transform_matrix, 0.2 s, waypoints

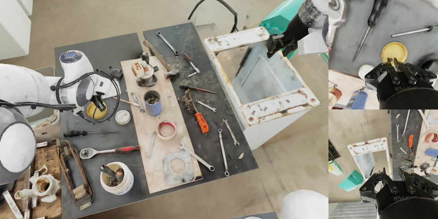R 541 -423 335, 17 -1 -99, 1 100 -1, 49. L 591 246 14, -1 0 -100, 87 49 -1, 20. Camera 117 8 843, 46 -6 -89, -12 -99 0
right matrix: -0.985 0.005 0.172 0.541 0.004 1.000 -0.008 -0.423 -0.172 -0.008 -0.985 0.335; gripper: 0.049
left matrix: -0.493 0.870 -0.012 0.591 0.870 0.493 0.002 0.246 0.007 -0.009 -1.000 0.014; gripper: 0.020

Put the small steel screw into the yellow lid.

right matrix: -0.984 -0.002 0.178 0.541 -0.003 1.000 -0.005 -0.423 -0.178 -0.005 -0.984 0.335
left matrix: -0.493 0.870 -0.016 0.594 0.870 0.493 0.002 0.230 0.010 -0.013 -1.000 0.057; gripper: 0.018
